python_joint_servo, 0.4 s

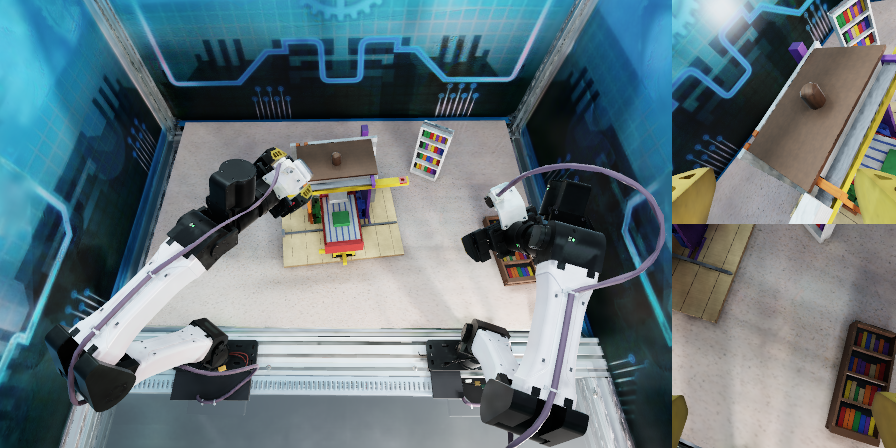R joints -19 53 68 -75 -21 -38, 208 -313 256, 56 19 -81, 41 -91 7, 92. L joints -35 62 61 -19 -3 32, 307 96 328, 79 -50 -35, -61 -60 -52, 71. Camera -152 -7 942, 48 2 -88, 0 -100 -2
right.servo_j([-0.340, 0.931, 1.185, -1.301, -0.374, -0.671])
right.gripper.move(0.092)
left.servo_j([-0.619, 1.088, 1.067, -0.338, -0.056, 0.567])
left.gripper.move(0.071)

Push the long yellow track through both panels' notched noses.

right.servo_j([-0.343, 0.937, 1.185, -1.353, -0.410, -0.663])
right.gripper.move(0.093)
left.servo_j([-0.732, 1.339, 1.464, -0.855, -0.271, 0.018])
left.gripper.move(0.072)
